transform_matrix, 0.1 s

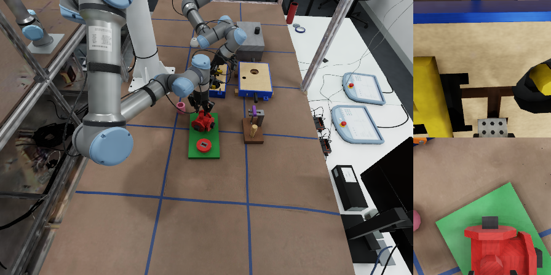R 355 -381 130, 1 0 -100, 92 -39 1, 42. L 366 -15 90, -56 -2 -83, -6 -100 7, 34. Camera 421 -1147 986, -3 58 -82, 100 6 1
right matrix: 0.394 0.919 0.008 0.355 0.919 -0.394 0.002 -0.381 0.005 0.007 -1.000 0.130; gripper: 0.042
left matrix: 0.825 -0.060 -0.563 0.366 -0.088 -0.996 -0.023 -0.015 -0.559 0.068 -0.826 0.090; gripper: 0.034

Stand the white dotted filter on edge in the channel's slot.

right matrix: 0.394 0.919 0.008 0.355 0.919 -0.394 0.002 -0.381 0.005 0.006 -1.000 0.130
left matrix: 0.785 -0.057 -0.618 0.369 -0.067 -0.998 0.006 -0.016 -0.616 0.037 -0.787 0.088; gripper: 0.000
